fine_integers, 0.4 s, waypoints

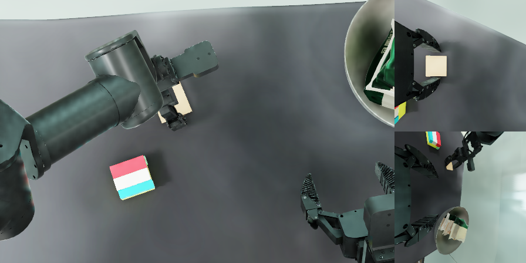R 268 -235 210, 81 9 -58, 13 -99 2, 105. L 445 42 5, 7 -19 -98, -94 -34 0, 81. Camera 153 6 1215, 18 -1 -98, -5 -100 0
26838,-23486,20998,-27532,-1904,-14227,10520,44528,4232,545,24644,-17357,2502,8069

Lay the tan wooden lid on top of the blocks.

26838,-23486,20998,-27532,-1904,-14227,10520,44717,4022,545,24654,-17237,2625,8136
